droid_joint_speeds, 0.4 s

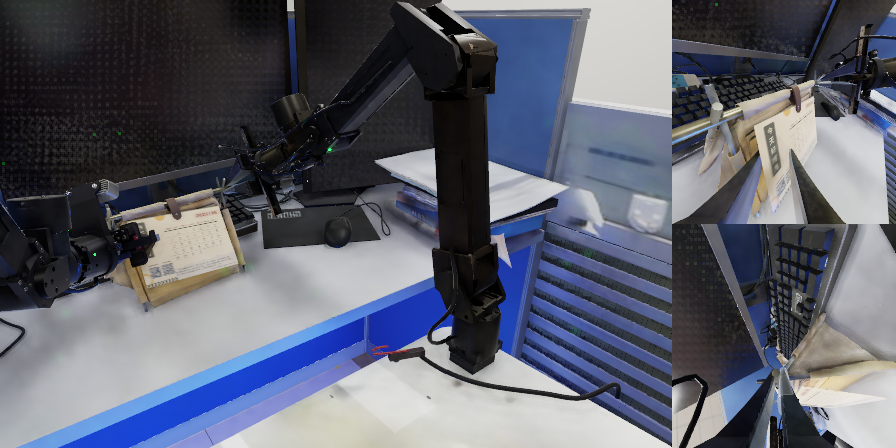R joints 7 97 58 10 -26 90, 465 -175 149, 72 51 -47, -52 -6 -85, 6. L joints -29 110 46 51 20 -13, 404 8 110, 61 -75 -25, -68 -66 33, 28. Camera -306 153 433, 74 -54 -40, -59 -80 0

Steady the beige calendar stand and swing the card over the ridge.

[0.00, 0.00, 0.00, 0.00, 0.00, 0.00, 1.00, -0.03, -0.02, -0.01, 0.01, -0.02, 0.02, 0.69]
